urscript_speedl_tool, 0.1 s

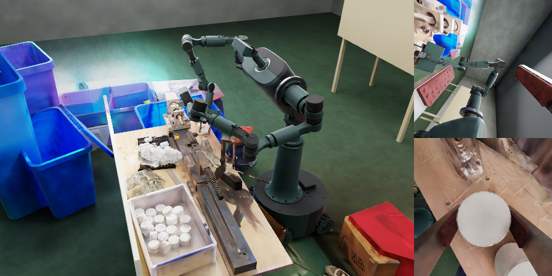R -14 1248 1891, -14 86 -48, -96 0 27, 48. L -106 881 1682, -18 10 98, -39 -92 2, 78. Camera 1268, 0 56 83, 100 0 0

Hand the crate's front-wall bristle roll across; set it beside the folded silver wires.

speedl(in_tool([0.000, 0.000, 0.000, 0.00, 0.00, 0.00]), a=5) # right
rq_move(59) # right
speedl(in_tool([0.000, 0.000, 0.000, 0.00, 0.00, 0.00]), a=5) # left
rq_move(22) # left
